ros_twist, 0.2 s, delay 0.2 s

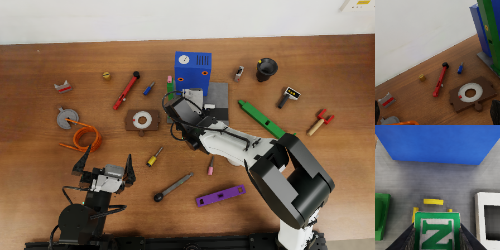R 412 -2 54, 68 -4 -73, -4 -100 2, 30. L 239 222 177, 99 -13 -9, -16 -89 -42, 100. Camera 70 30 787, 37 -2 -93, -3 -100 1

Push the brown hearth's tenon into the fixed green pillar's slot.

right_twist: {linear: {x: -0.001, y: 0.002, z: -0.028}, angular: {x: 0.00, y: 0.00, z: 0.00}}
right_gripper: {position: 0.000}
left_twist: {linear: {x: 0.000, y: 0.000, z: 0.000}, angular: {x: 0.00, y: 0.00, z: 0.00}}
left_gripper: {position: 0.100}
